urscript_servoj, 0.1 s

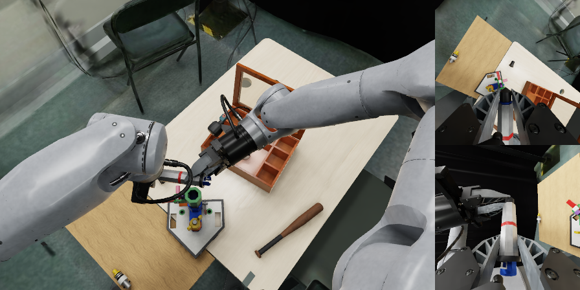R joints 20 -34 -63 -98 131 35 53, 330 -86 300, -9 96 -26, 7 -26 -96, 26. L joints 5 -65 -3 -107 -166 -45 87, 380 -24 292, 23 -5 -97, 78 -59 21, 19. Camera 91 -19 902, 41 -23 -88, -48 -88 0
servoj([0.3438, -0.5987, -1.1078, -1.7128, 2.2865, 0.6186, 0.9288]) # right
rq_move(171) # right
servoj([0.0906, -1.1408, -0.0572, -1.8687, -2.8984, -0.7909, 1.5123]) # left
rq_move(192) # left

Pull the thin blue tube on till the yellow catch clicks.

rq_move(255) # right
servoj([0.0885, -1.1424, -0.0561, -1.8697, -2.8979, -0.7922, 1.5132]) # left
rq_move(141) # left
